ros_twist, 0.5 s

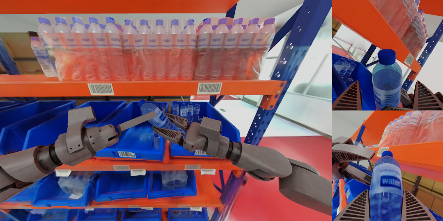R 385 47 362, 47 88 12, 80 -48 35, 64. L 370 96 393, 60 -80 9, -70 -47 53, 104. Base. Camera 51 24 565, 91 0 -41, 0 -100 0

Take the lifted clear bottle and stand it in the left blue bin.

right_twist: {linear: {x: -0.021, y: 0.035, z: 0.030}, angular: {x: -0.01, y: 0.00, z: 0.00}}
right_gripper: {position: 0.025}
left_twist: {linear: {x: 0.022, y: -0.024, z: 0.035}, angular: {x: 0.01, y: 0.02, z: -0.02}}
left_gripper: {position: 0.064}
cmd_vel: {linear: {x: 0.000, y: 0.000}, angular: {z: 0.000}}
